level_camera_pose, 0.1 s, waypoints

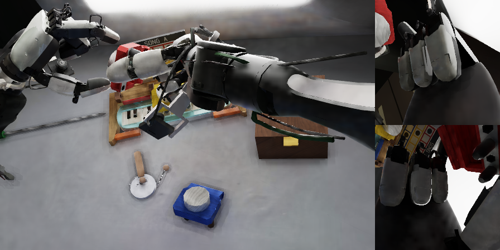R -204 495 515, -88 -19 43, -23 -62 -75, 73, tips 35 123 72, 41 23 80, 22 76 5, 36 77 -8, 48 76 -26. L -243 478 532, 88 19 -43, 40 -76 50, 58, tips 36 -109 67, 36 -24 70, 23 -70 6, 37 -68 -8, 51 -65 -21. Camera 719, -18 77 61, 98 22 0
R449624379412481543477438425073t500500500i500500500m500500500r500500500l500500500 L439620383588519457540424550058t500500500i500500500m500500500r500500500l500500500

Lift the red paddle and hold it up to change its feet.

R449624379412481543476438425029 L442620382588518457540423550065t500501500
